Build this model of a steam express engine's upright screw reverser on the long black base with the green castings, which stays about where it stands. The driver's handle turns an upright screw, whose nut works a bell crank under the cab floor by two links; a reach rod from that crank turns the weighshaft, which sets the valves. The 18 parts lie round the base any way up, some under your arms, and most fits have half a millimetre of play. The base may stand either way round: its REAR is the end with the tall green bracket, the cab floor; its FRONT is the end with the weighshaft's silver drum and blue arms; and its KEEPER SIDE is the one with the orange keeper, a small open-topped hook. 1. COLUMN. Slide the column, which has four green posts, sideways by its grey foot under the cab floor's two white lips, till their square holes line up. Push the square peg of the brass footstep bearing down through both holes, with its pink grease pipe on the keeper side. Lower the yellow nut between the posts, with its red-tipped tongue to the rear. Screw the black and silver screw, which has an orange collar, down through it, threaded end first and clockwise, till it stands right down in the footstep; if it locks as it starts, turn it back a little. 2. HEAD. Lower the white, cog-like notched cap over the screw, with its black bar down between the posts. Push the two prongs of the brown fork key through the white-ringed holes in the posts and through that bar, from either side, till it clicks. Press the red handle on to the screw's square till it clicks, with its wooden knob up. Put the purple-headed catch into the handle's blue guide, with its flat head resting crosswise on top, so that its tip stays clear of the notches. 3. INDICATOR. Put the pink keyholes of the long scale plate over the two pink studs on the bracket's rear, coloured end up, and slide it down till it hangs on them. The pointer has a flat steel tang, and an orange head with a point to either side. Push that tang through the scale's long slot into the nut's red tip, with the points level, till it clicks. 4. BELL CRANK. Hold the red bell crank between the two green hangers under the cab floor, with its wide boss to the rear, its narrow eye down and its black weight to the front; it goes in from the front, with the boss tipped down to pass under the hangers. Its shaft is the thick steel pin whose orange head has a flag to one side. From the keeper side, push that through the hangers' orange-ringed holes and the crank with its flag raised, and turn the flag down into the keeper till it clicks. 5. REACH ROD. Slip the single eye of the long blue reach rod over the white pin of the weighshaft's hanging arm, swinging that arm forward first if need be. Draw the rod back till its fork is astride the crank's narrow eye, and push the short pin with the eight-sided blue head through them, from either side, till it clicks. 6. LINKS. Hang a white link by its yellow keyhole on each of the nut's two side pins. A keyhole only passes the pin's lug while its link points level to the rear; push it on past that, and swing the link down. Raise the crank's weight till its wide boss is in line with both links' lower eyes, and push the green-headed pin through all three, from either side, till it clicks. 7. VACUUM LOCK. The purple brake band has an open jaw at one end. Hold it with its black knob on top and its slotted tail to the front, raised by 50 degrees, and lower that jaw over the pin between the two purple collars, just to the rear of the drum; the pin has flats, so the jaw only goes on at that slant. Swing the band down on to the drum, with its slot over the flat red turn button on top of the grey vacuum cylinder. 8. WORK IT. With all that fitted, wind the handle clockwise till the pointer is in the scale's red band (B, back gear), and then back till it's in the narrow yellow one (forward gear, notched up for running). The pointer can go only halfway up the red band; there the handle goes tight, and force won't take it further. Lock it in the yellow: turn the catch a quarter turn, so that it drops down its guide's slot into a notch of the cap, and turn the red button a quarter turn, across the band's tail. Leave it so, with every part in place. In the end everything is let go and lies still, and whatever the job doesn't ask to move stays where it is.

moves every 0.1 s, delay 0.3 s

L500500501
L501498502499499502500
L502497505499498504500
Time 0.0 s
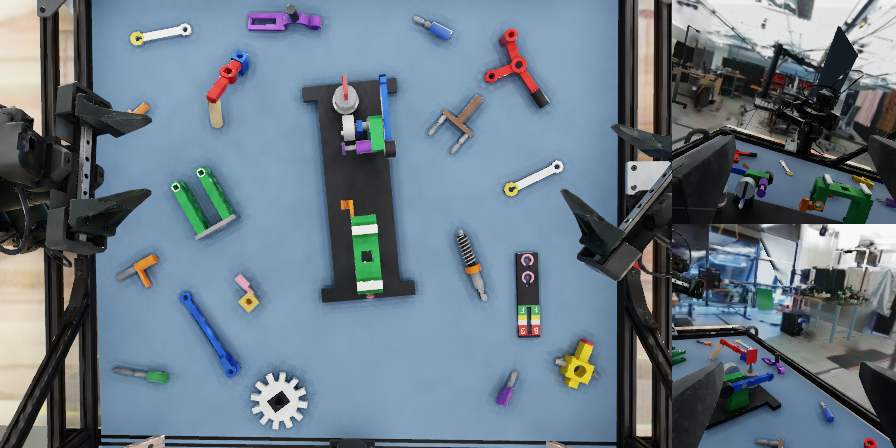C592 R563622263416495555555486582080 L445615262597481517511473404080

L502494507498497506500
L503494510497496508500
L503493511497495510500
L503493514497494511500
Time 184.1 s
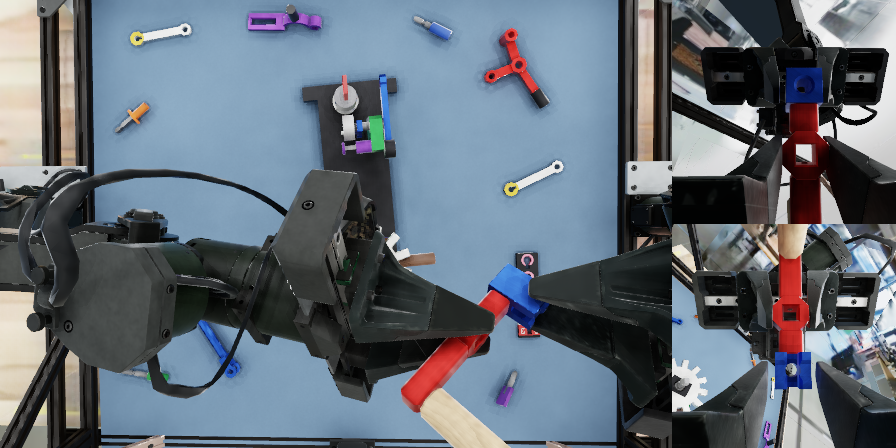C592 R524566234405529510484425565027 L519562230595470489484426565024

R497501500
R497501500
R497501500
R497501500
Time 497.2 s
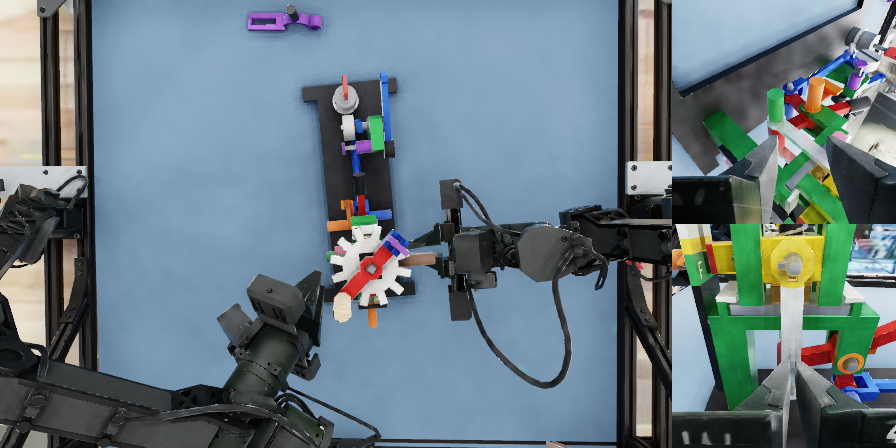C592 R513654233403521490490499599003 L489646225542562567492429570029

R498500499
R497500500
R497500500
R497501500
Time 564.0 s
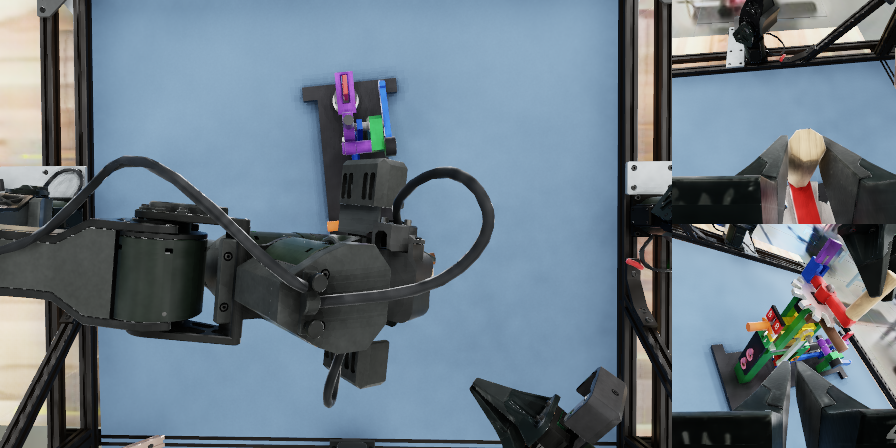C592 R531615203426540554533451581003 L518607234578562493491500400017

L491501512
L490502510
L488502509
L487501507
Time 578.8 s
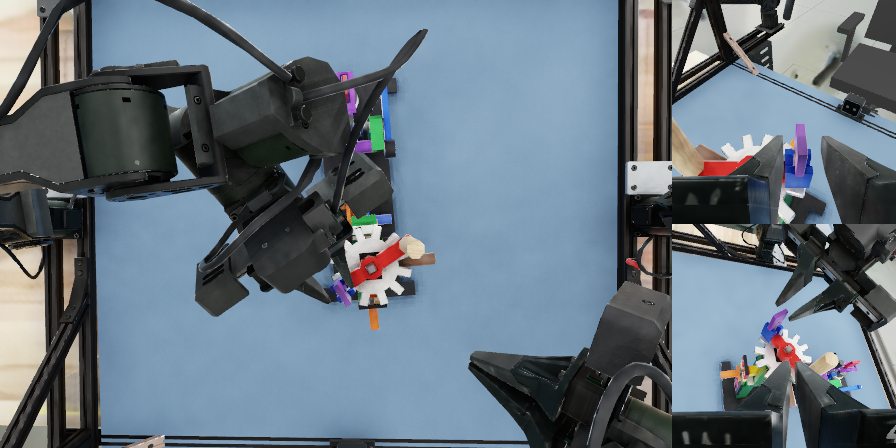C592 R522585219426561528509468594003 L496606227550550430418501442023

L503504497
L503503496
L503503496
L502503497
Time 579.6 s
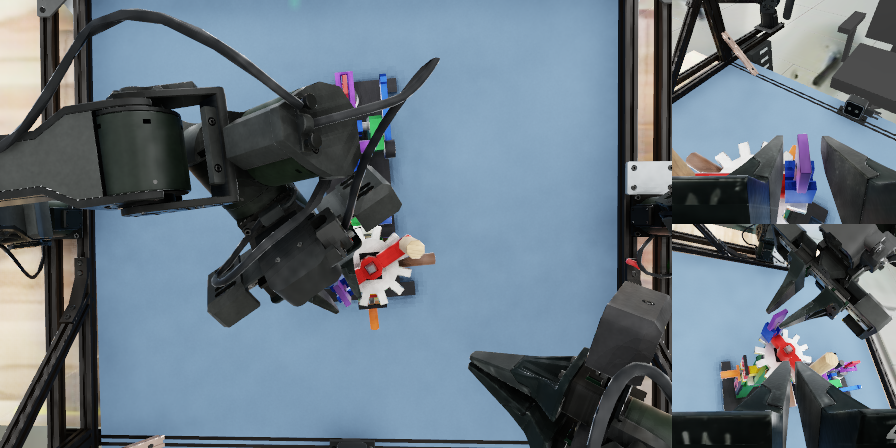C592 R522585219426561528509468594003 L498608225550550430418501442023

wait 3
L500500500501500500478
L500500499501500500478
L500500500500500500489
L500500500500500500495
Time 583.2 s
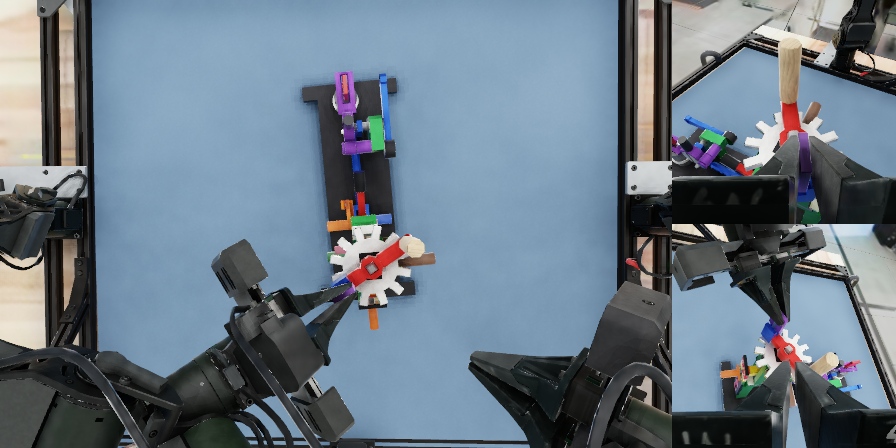C592 R522585219426561528509468594003 L499608228572551547554501416006

hold
hold
L500501500
L500504500
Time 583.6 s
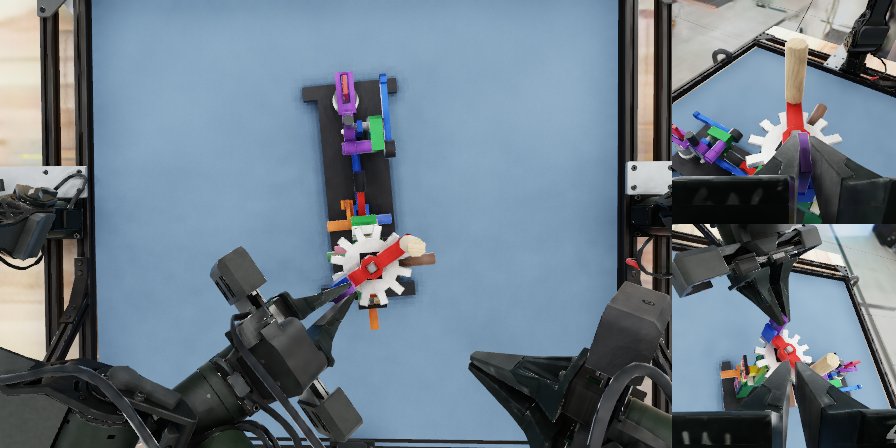C592 R522585219426561528509468594003 L499608228571550550557501418006

L500505500
L500505500499500501495
L500505500
L500504499
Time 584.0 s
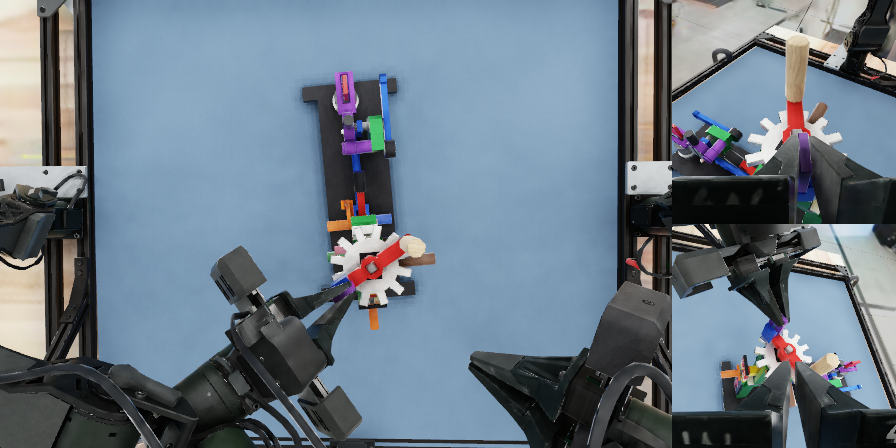C592 R522585219426561528509468594003 L499609228571550550557501418006

L500502499
hold
hold
hold
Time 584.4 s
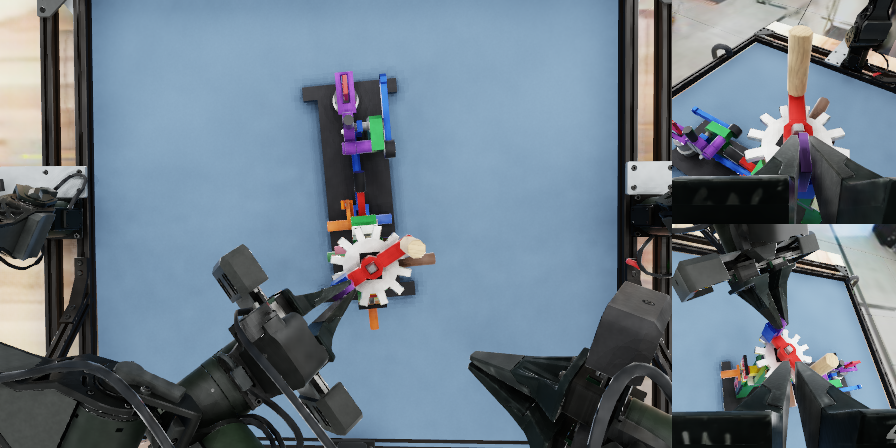C592 R522585219426561528509468594003 L499610228570551550558500418006

hold
hold
L501500500500500500514
L500501500500500500509
L500500500500500500506
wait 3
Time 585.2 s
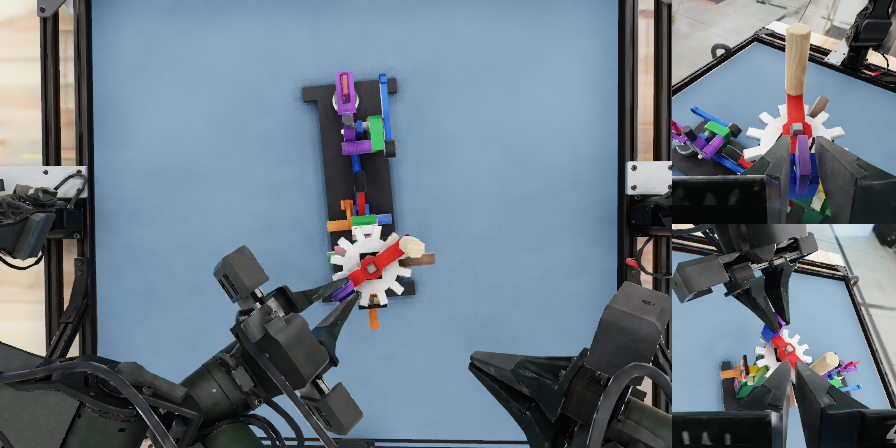C592 R522585219426561528509468594003 L499610228570551550558501418015

L496497498
L492494495
L490492493
L490493494
L490487494
L489481494
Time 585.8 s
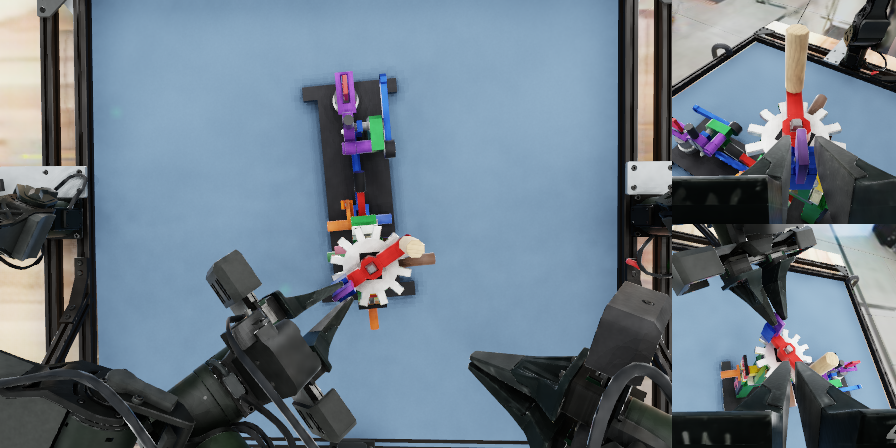C592 R522585219426561528509468594003 L497609227570551550557500418014

L489477493
L489477493
L494486496
L498497500
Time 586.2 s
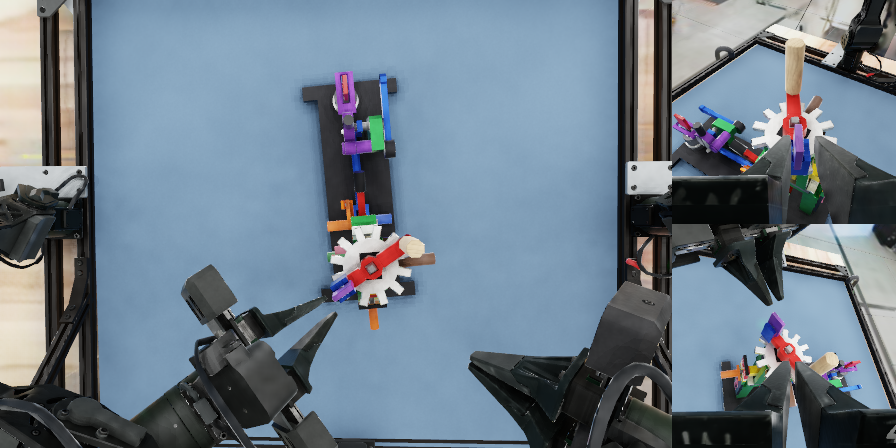C592 R522585219426561528509468594003 L494604224570551550558500418014

hold
hold
hold
hold
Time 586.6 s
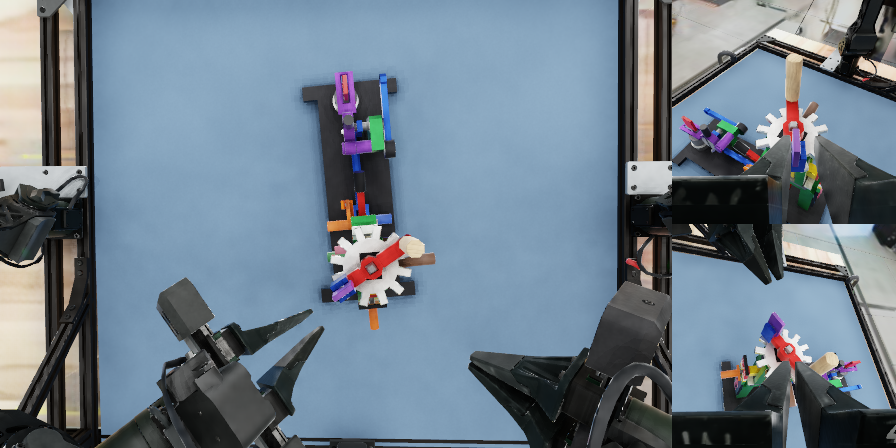C592 R522585219426561528509468594003 L491598223570551550558500418014

L501505505499498502500
L506513521494492504500
L509525541489484507500
L508534558483476509500
L503539566480470511500
L495538568479467510500
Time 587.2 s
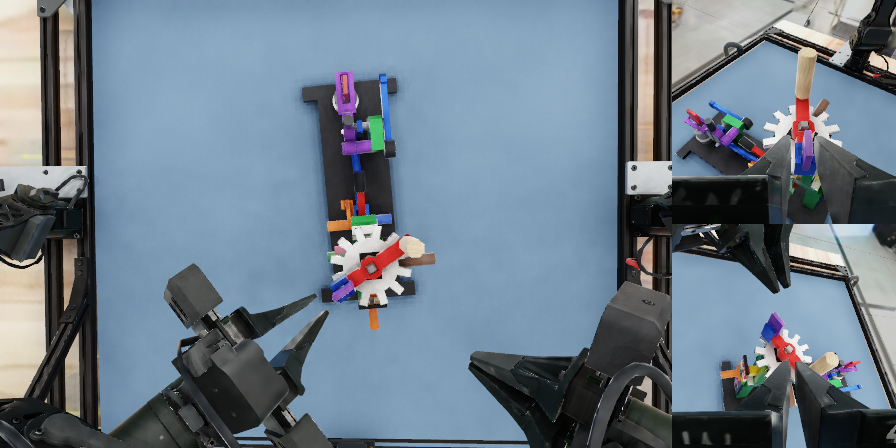C592 R522585219426561528509468594003 L492602228565556552563499423014

L489534562481468508500
L487528549485472506500
L490516529491482504500
L496506512496492502500
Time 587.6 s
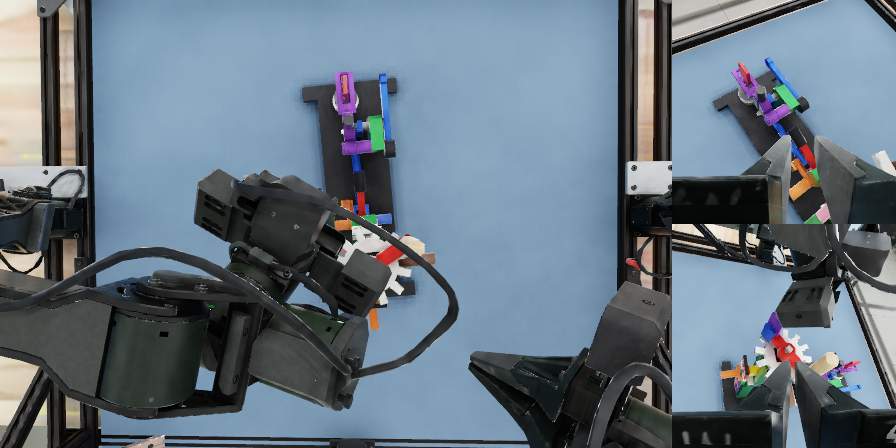C592 R522585219426561528509468594003 L492617254533577554590492457014

L500501502
hold
hold
hold
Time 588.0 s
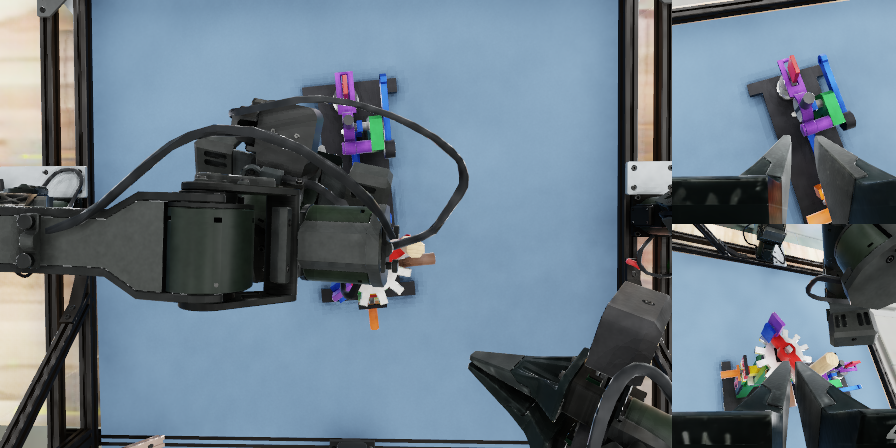C592 R522585219426561528509468594003 L488622265517584551597493478014

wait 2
L507511513500497501500
L521538544499490504500
L527563570497484507500
L519559564497486506500
L507529531499493503500
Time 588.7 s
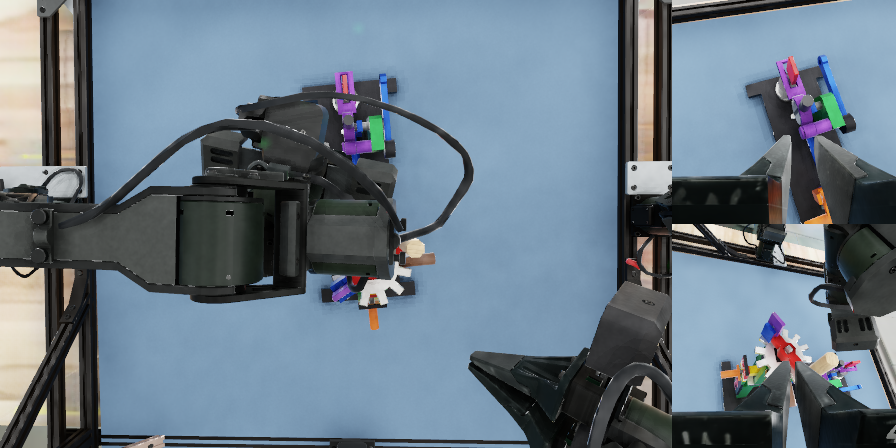C592 R522585219426561528509468594003 L491626269515585551598494482014

L502506505
L501499498
hold
hold
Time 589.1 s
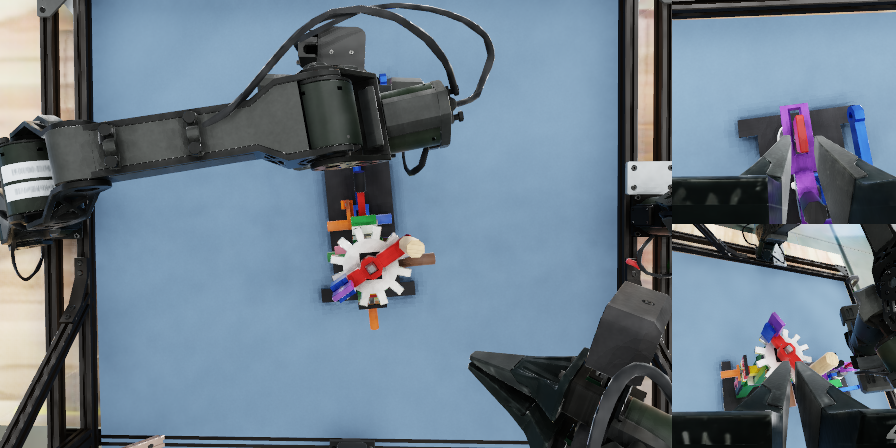C592 R522585219426561528509468594003 L496644288502587550600500497014

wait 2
L500502500500500500507
L500503502500500500507
L500504502500500500505
L500504502
L500504502
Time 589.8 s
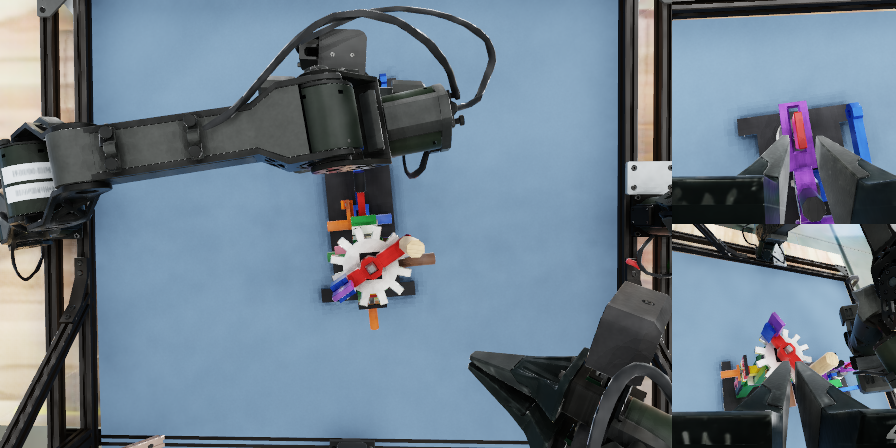C592 R522585219426561528509468594003 L496644288502587550600500496018

L499504503
L500505502
L500505501
L500505502
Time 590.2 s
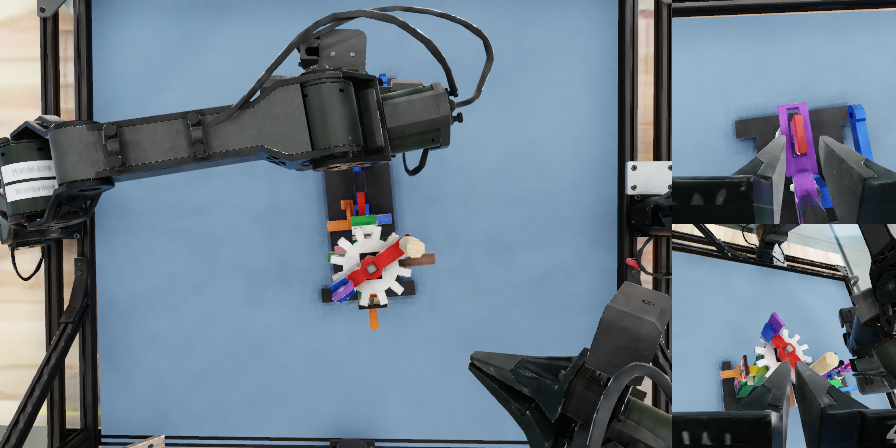C592 R522585219426561528509468594003 L497646289502587550600500497020

L500505503
L500504502
L500504502
L500504502
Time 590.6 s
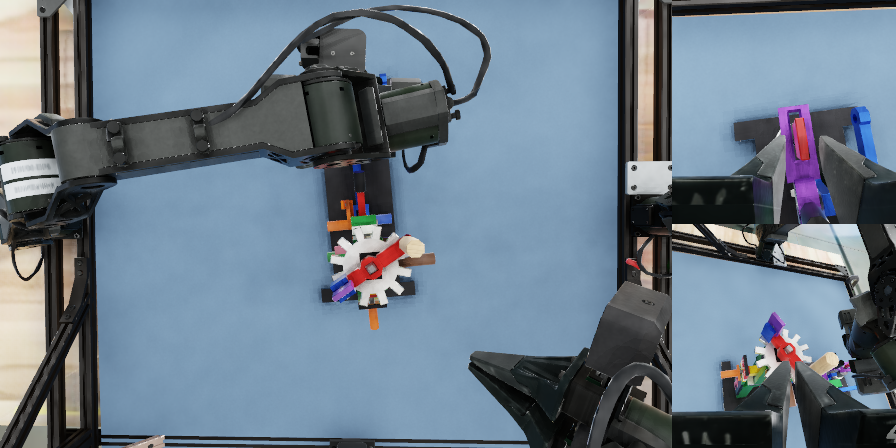C592 R522585219426561528509468594003 L497647290502586550600500497020

L500504502
L500505502
L500505503
L499505502
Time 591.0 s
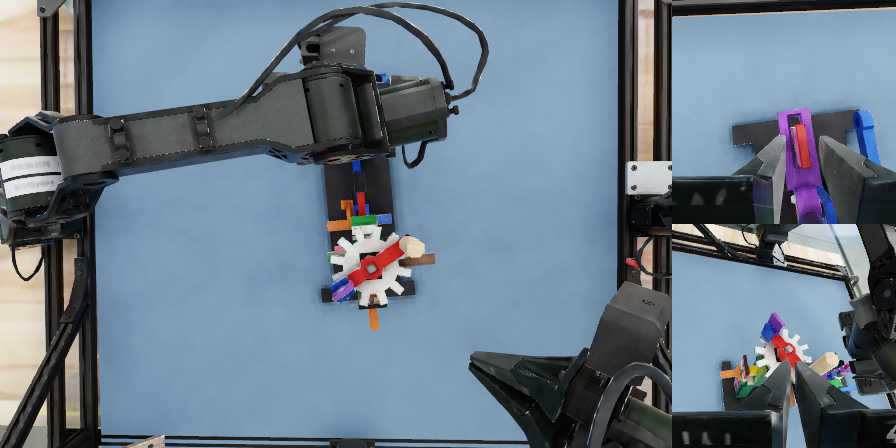C592 R522585219426561528509468594003 L497649291502586550600500497020

L500505502
L500503501
hold
hold
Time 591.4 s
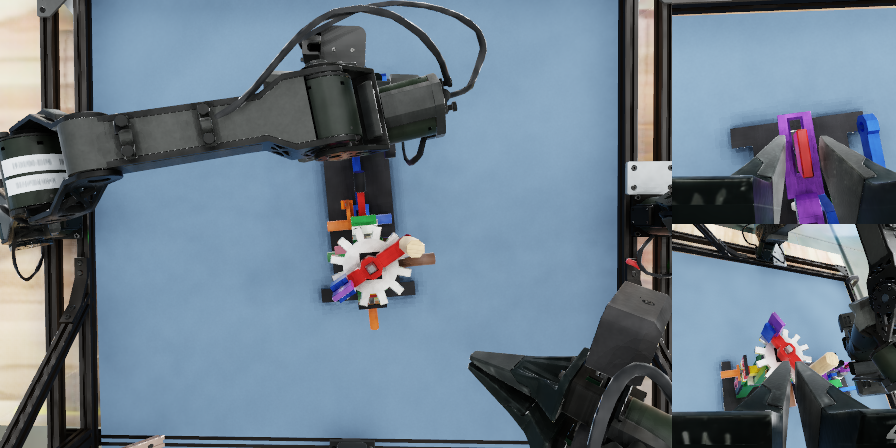C592 R522585219426561528509468594003 L497650292502586550600500497020

hold
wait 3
L500500500500500500480
L500500500500500500480
L499501500500500500490
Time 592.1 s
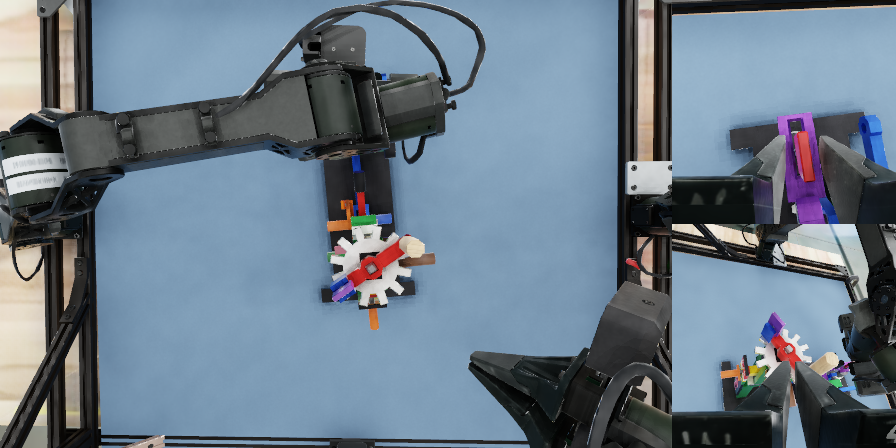C592 R522585219426561528509468594003 L497651292502587550600500497020

L499500500500500500495
L500500500500500500495
L500500500500500500495
L501500499500505500495
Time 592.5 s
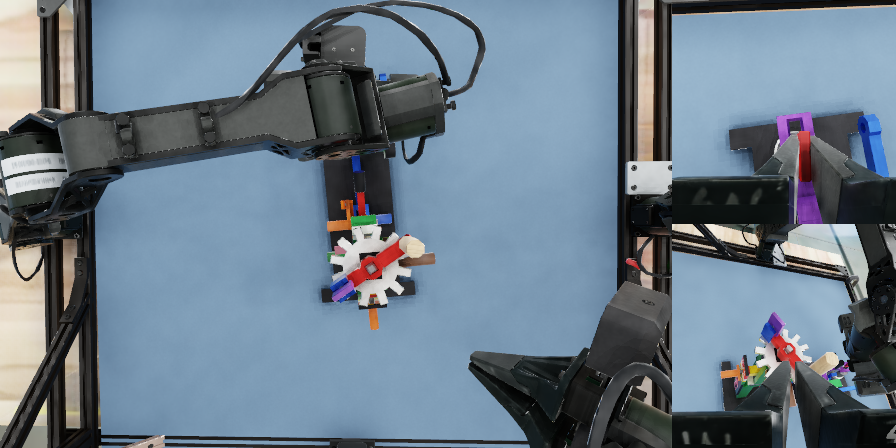C592 R522585219426561528509468594003 L497651292502586550600500497006

L501500499500510500495
L500500500500516500495
L500500500500519500495
L501500500501520500495
L501500499501520500495
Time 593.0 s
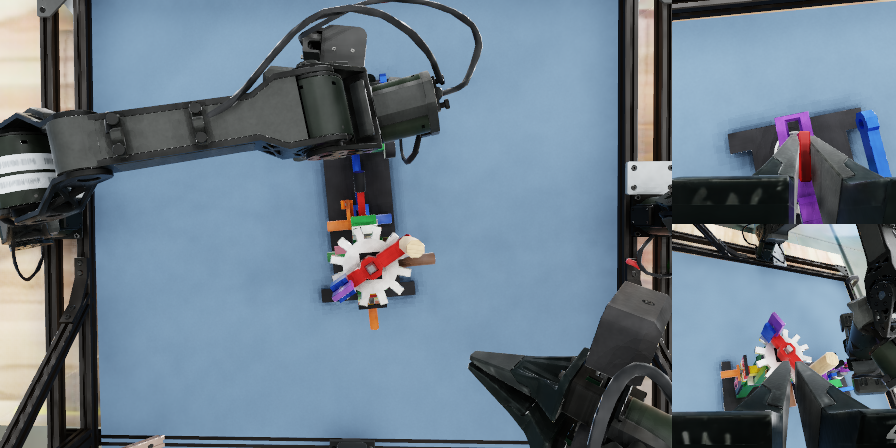C592 R522585219426561528509468594003 L497651292506586550599500488006

L501500499500521500495
L501500499500521500495
L501500499500520500495
L501500500501520500495
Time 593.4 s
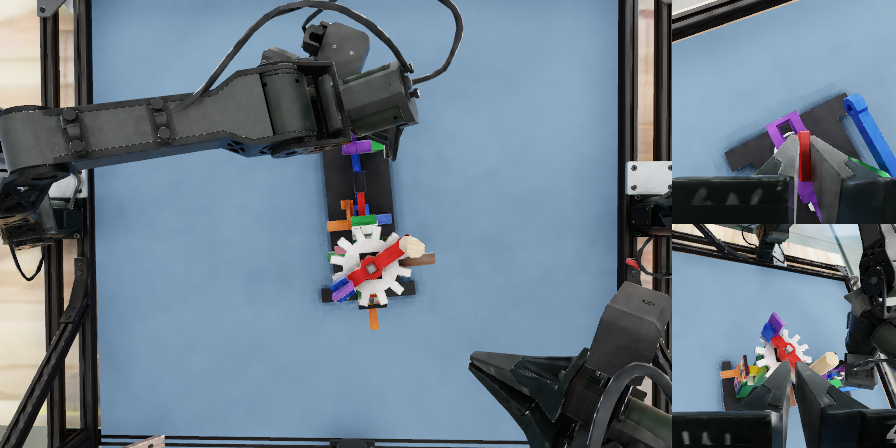C592 R522585219426561528509468594003 L497651292520586546592500461006

L501500499501520500495
L500500499501520500495
L501500499500520500495
L501500499500520500495
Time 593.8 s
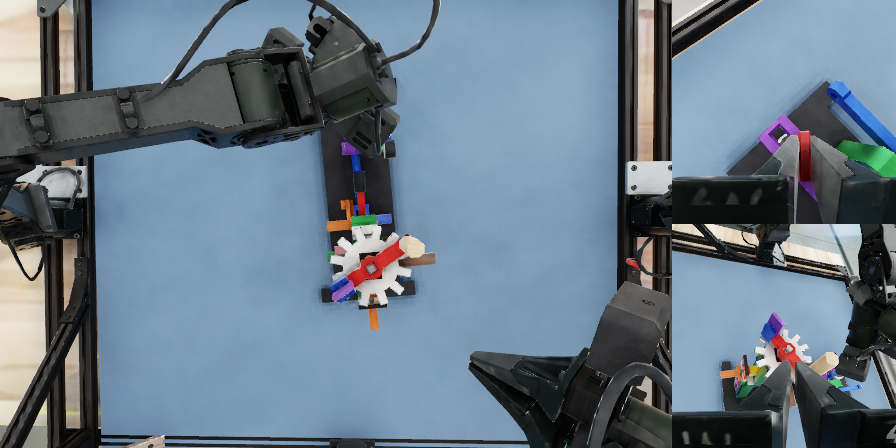C592 R522585219426561528509468594003 L498651292532586539578500437006

L501500498500520500495
L500500499501521500495
L500500499501521500495
L500500498500520500495
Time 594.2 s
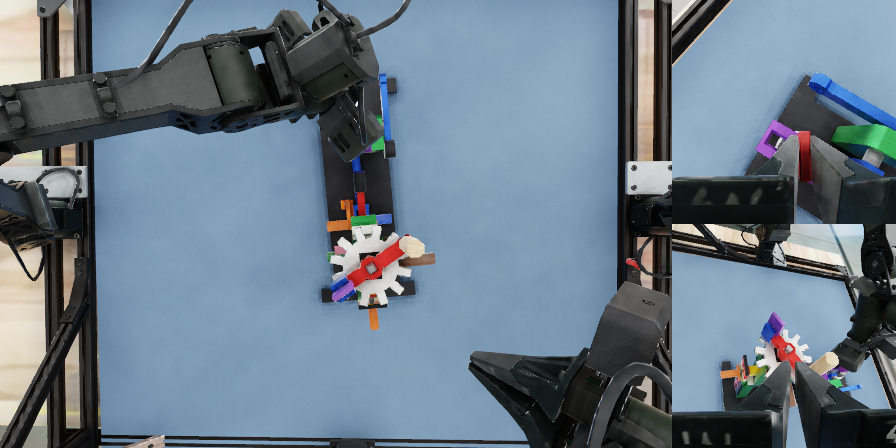C592 R522585219426561528509468594003 L498651291541586529558500418006

L501500498500520500495
L500500499501520500495
L500500499501517500495
L500500500500514500495
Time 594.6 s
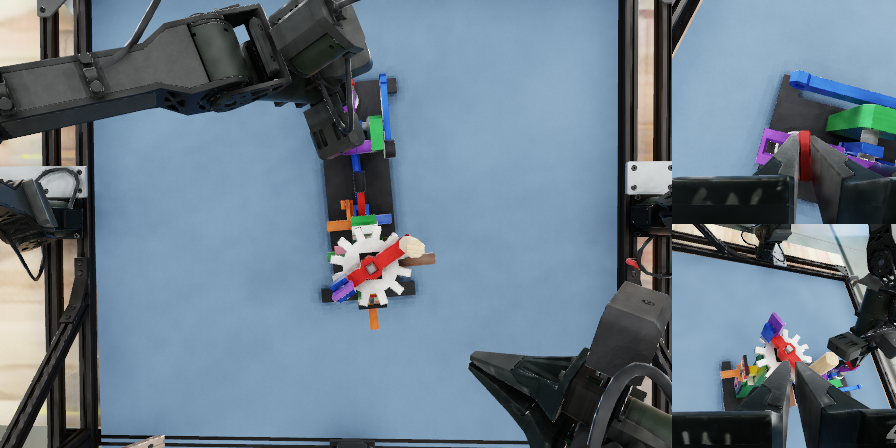C592 R522585219426561528509468594003 L498651291548586516532500405006

L501499499500508500495
L500500500500503500495
hold
hold
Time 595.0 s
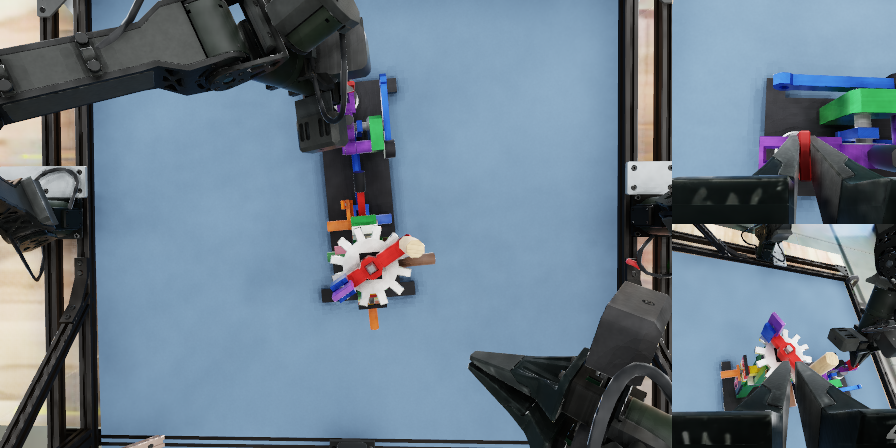C592 R522585219426561528509468594003 L498651291550586506511500401006

hold
L500500499500500500516
L500500500500500500516
L500500500500500500513
hold
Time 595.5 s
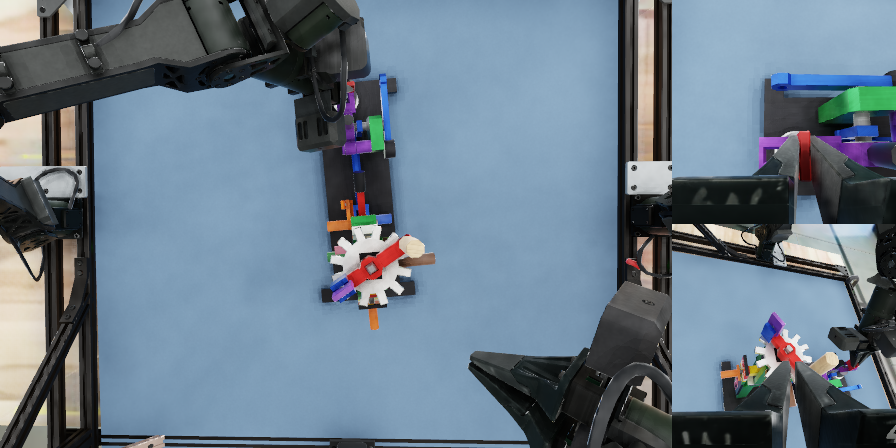C592 R522585219426561528509468594003 L498651291550587505510500400007

hold
hold
hold
L497496500
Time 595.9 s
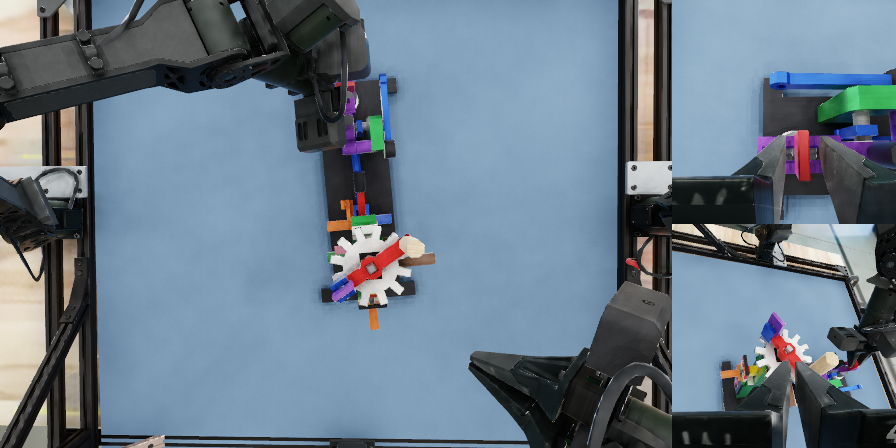C592 R522585219426561528509468594003 L498651290550587505510500400020

L495490499
L494488499
L494488499
L494482499
L492476500
L492473500
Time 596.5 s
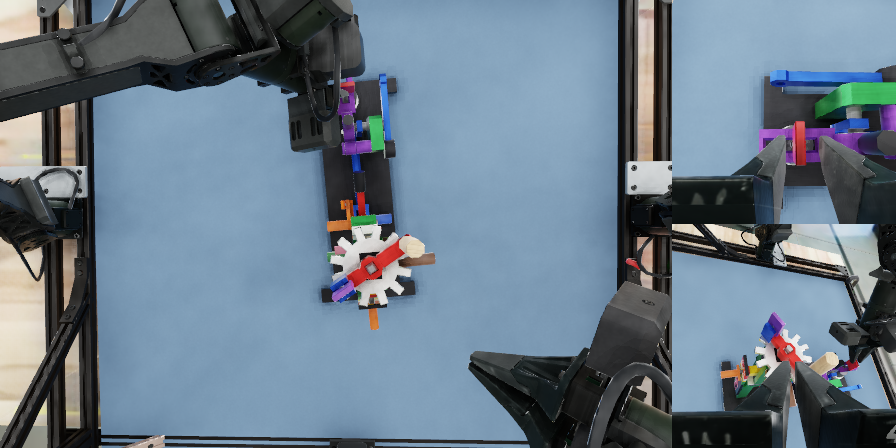C592 R522585219426561528509468594003 L496648290550587505510500400020

L493475499
L496486500
L499494500
hold
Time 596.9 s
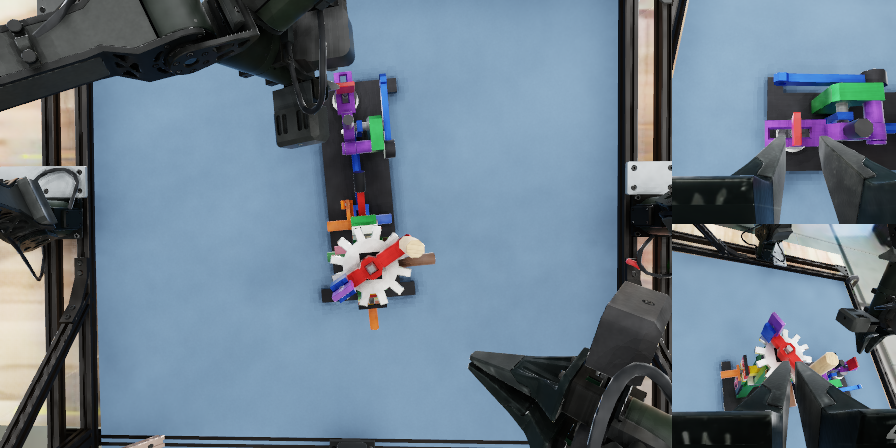C592 R522585219426561528509468594003 L493639290550587505510500401020

hold
hold
hold
hold
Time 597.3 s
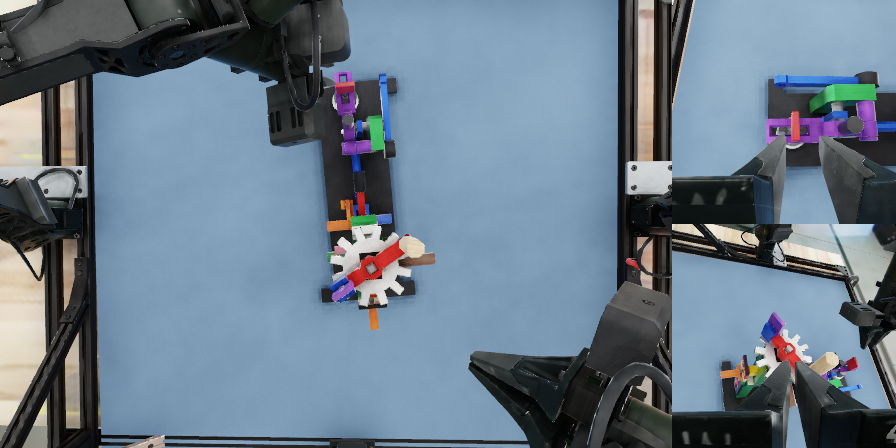C592 R522585219426561528509468594003 L492636290550587505510500400020

hold
hold
hold
hold
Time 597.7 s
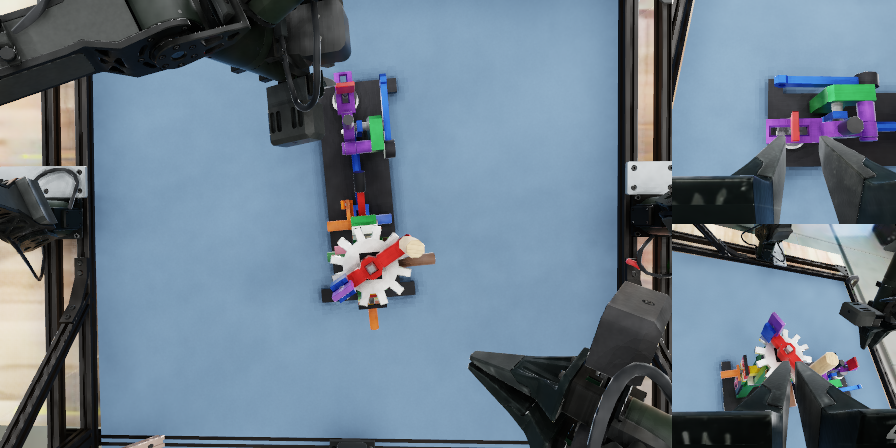C592 R522585219426561528509468594003 L492636290550587505510500400020

hold
hold
hold
hold
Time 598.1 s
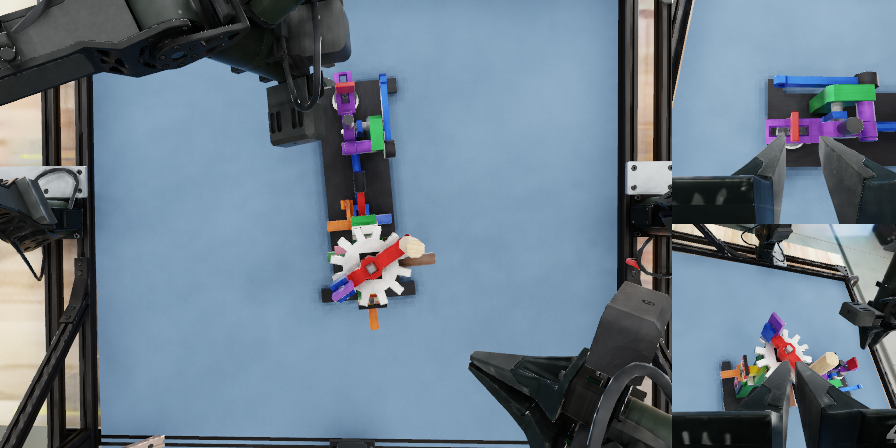C592 R522585219426561528509468594003 L492636290550587505510500400020

hold
hold
hold
hold
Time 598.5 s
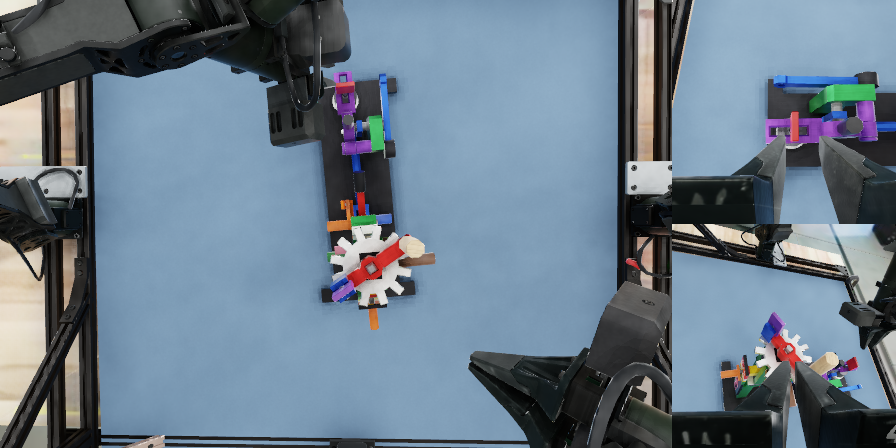C592 R522585219426561528509468594003 L492636290550587505510500400020

done
